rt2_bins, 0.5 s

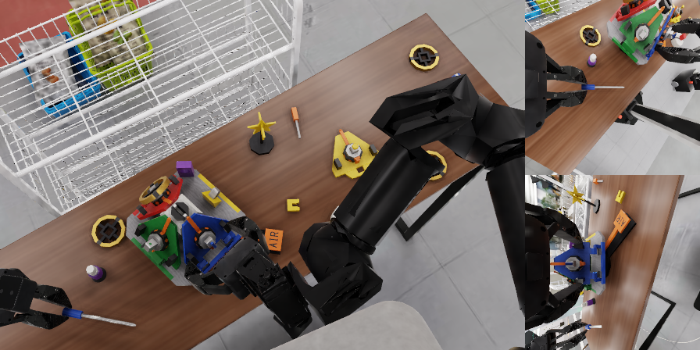R 406 16 134, 68 19 -71, -26 96 1, 90. L 435 295 100, -31 -36 -88, -75 66 0, 14. Camera 152 51 1089, 31 -18 -93, -51 -86 0

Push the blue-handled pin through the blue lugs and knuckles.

0 128 128 124 128 130 128 61 128 128 128 128 128 128 255
